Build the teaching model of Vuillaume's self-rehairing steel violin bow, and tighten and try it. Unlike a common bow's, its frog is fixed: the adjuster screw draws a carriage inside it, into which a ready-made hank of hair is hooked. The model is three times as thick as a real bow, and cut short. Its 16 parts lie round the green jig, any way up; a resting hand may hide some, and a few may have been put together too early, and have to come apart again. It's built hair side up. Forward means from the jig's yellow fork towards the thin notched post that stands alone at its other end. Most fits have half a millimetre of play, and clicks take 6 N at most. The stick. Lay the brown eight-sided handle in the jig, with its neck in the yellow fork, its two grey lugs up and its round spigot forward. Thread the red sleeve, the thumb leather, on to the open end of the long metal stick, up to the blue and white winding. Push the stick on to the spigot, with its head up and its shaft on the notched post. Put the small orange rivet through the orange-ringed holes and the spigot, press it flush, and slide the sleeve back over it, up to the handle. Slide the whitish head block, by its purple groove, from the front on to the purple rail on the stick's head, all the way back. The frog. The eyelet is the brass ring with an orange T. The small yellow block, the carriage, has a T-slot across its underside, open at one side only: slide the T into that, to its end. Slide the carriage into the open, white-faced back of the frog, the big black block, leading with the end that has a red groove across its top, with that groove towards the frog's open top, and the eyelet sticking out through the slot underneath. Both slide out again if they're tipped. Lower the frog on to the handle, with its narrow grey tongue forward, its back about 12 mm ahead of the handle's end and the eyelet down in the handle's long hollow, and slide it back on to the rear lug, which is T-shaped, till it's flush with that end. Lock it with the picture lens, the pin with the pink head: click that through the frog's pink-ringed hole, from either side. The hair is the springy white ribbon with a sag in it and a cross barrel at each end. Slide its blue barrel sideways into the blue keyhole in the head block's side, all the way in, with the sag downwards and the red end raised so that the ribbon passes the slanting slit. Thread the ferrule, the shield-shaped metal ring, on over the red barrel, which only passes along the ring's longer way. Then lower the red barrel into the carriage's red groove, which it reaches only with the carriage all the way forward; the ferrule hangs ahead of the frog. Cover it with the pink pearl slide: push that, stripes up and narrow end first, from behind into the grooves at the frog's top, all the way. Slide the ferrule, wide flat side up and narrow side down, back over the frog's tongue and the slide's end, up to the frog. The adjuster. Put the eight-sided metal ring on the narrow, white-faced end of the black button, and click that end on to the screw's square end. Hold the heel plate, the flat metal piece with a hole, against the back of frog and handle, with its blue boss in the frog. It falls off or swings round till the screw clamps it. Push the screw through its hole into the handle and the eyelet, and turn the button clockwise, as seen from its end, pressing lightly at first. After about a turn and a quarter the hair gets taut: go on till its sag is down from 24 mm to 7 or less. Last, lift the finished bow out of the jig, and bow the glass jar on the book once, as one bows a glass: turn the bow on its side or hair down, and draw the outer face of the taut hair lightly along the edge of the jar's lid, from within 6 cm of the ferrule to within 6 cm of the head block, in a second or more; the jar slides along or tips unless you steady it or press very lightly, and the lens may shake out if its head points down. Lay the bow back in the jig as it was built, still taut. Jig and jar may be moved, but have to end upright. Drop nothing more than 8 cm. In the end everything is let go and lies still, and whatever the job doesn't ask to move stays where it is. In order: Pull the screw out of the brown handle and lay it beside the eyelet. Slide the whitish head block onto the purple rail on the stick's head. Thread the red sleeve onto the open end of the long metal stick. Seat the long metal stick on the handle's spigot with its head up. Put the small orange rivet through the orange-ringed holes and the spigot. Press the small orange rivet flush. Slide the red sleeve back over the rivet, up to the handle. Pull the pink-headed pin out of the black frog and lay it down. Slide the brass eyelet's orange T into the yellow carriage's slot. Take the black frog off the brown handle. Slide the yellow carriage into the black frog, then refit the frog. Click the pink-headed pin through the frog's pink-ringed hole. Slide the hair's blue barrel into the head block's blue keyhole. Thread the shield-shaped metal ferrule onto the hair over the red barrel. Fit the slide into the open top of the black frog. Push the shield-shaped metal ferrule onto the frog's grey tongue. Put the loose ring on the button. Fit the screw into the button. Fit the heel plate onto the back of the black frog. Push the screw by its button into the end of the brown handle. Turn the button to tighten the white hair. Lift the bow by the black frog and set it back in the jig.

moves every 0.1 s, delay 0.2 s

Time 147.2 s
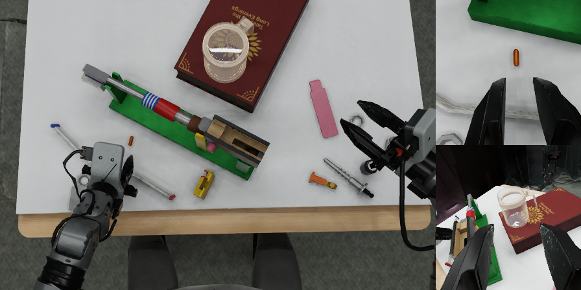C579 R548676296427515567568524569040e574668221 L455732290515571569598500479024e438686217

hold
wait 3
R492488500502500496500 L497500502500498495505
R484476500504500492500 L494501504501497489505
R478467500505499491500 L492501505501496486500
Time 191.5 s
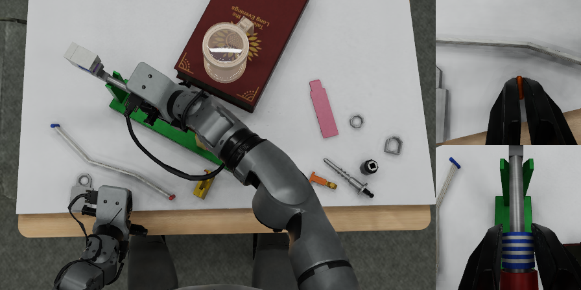C579 R466711312436569534546500589025e521662264 L457738273512570571598501482006e433680206

L502503497
L502502497
L502502497
L502501497
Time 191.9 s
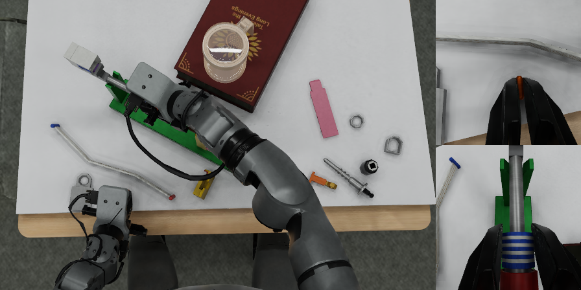C579 R466711312436569534546500589025e521662264 L457738273512570571598501482006e434681206

L502501497
L502501497
L502501497
L502501497
L502501498
L502501499
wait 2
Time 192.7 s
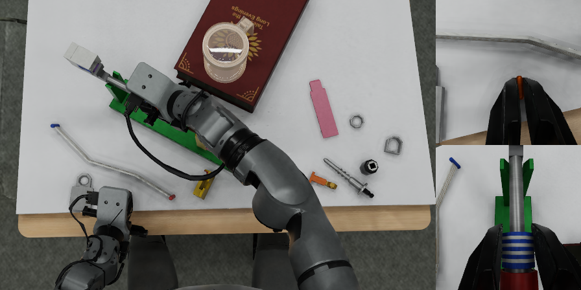C579 R466711312436569534546500589025e521662264 L457739272512570570598501482005e434681206

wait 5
L500500500499500500514
L500500500499500500514
L500500499499500500510
hold
hold
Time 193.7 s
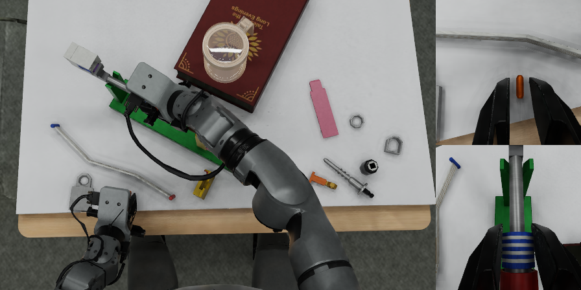C579 R466711312436569534546500589025e521662264 L457739272512571570598501482018e434681206

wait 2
L499494495
L497490490
L497485487
L498484488
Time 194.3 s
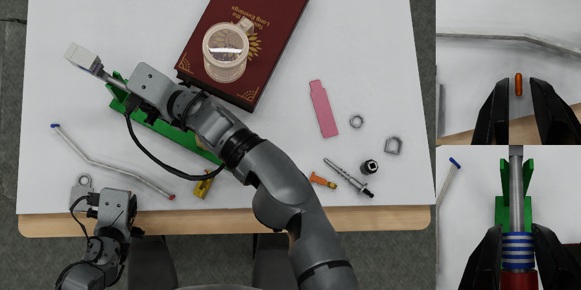C579 R466711312436569534546500589025e521662264 L457738271513571569598501481018e433680205

L500488494
L500493494506500499505
L498497492509500498505
L497498492511500499500
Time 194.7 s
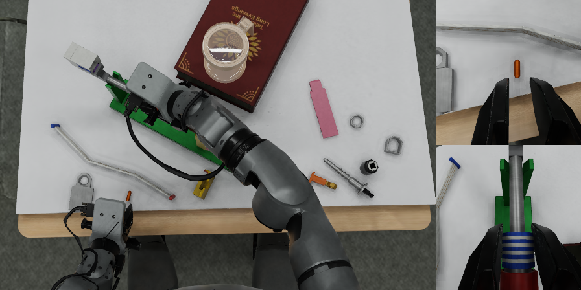C579 R466711312436569534546500589025e521662264 L456733267513570570598500482020e431676201

L499498494510500499500
L500498495507500499500
L500501495508501499500
L500503494511501498500
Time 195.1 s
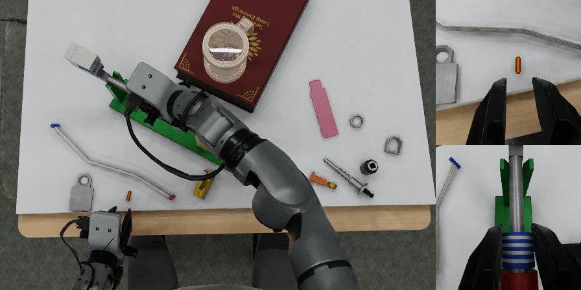C579 R466711312436569534546500589025e521662264 L455733264513562577598501483023e433675197

L499505493513500498500
L499504494509501499500
L500502495504501500500
L501501496
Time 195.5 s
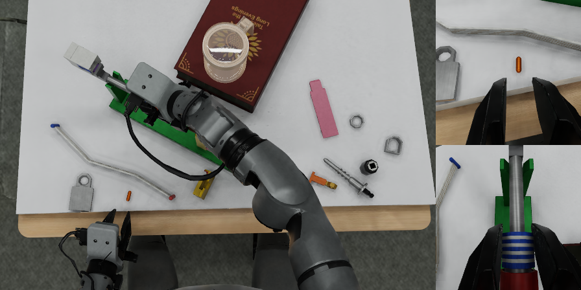C579 R466711312436569534546500589025e521662264 L455734263514550585599500483023e436677195

L502502497
L502502497
L502502497
L502502497
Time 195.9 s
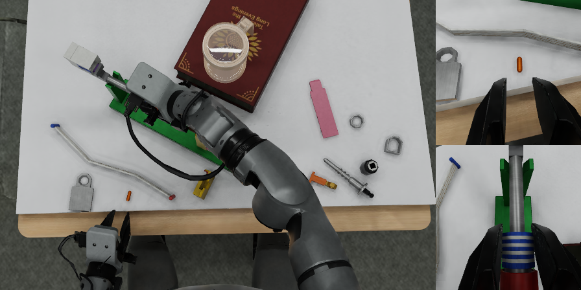C579 R466711312436569534546500589025e521662264 L455733263515549586598501483023e437677194

L502502497
L502502497
L502502497
L502502497
L501502498
L500501498
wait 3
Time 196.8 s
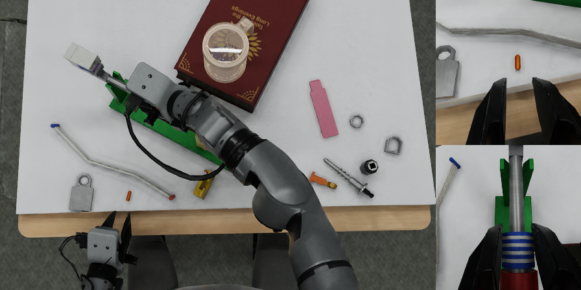C579 R466711312436569534546500589025e521662264 L455734262515550586598501482023e437678195

hold
L501504507500502500500
L502508512
L501511513499502500500
L501510510498502500500
L500508505
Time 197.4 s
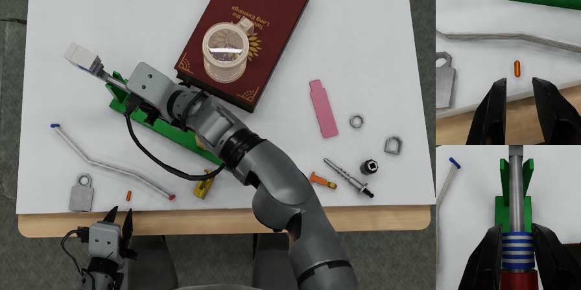C579 R466711312436569534546500589025e521662264 L456735265517548586598501480023e437679196

L500507505
L500506506
L501507506
L500505506
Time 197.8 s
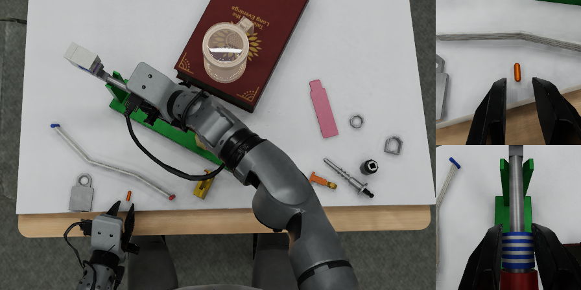C579 R466711312436569534546500589025e521662264 L456737268519550585598501478023e438681199

L500505505
L500504505
L500503503
L499503501
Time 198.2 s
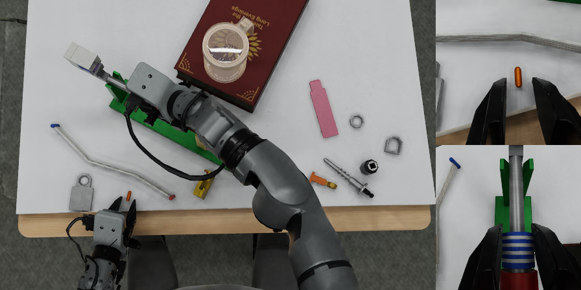C579 R466711312436569534546500589025e521662264 L457738270519550585598501478023e438682201

L499502501500500500478
L500501501500500499478
L500500501500499499491
hold
